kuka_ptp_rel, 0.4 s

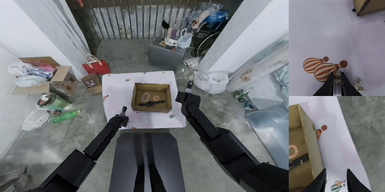R joints -5 21 30 -106 -12 -51 70, 494 -237 182, 51 -16 -85, -31 -95 -1, 29. L joints -11 -20 -25 88 16 6 -45, 386 183 14, 39 -13 -91, -32 -95 0, 10. Torso joints 122. Base. Camera 218 25 688, 50 0 -87, 1 -100 0

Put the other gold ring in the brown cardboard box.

R: GRIP(30.4)
L: PTP_REL {A1 -0.49, A2 -0.18, A3 0.41, A4 6.79, A5 -0.06, A6 1.54, A7 -6.48}
L: GRIP(0.0)
